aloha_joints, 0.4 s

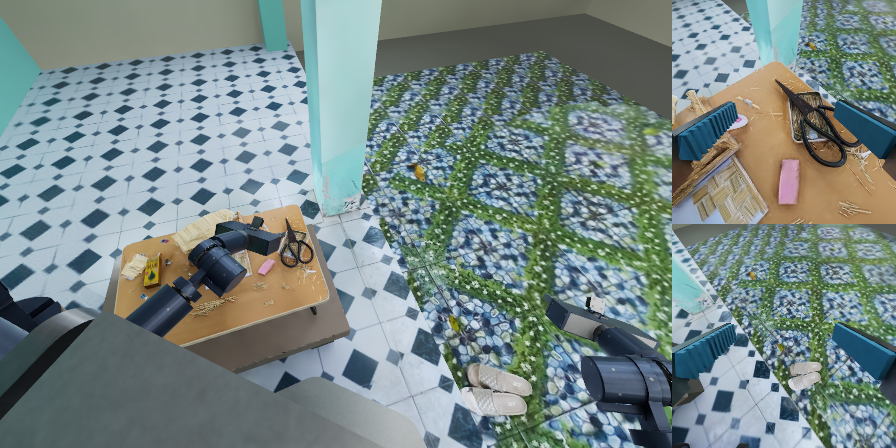R joints 111 -91 72 78 -10 -53 -157, 634 -404 168, 74 0 -68, 0 -100 -1, 92. L joints -78 -91 104 -102 21 45 -23, 579 429 124, 74 3 -67, 3 -100 -1, 92. Torso joints 491. Base. Head 22 52. Camera 145 29 860, 57 23 -79, 38 -93 1
[-1.365, -1.592, 1.823, -1.779, 0.372, 0.788, -0.396, 1.00, 1.936, -1.580, 1.260, 1.358, -0.177, -0.924, -2.748, 1.00, 0.491, 0.000, 0.000, 0.000, 0.384, 0.906]

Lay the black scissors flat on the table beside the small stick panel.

[-1.365, -1.592, 1.823, -1.778, 0.372, 0.788, -0.396, 1.00, 1.936, -1.580, 1.260, 1.358, -0.177, -0.924, -2.748, 1.00, 0.491, 0.019, -0.006, -0.015, 0.383, 0.906]
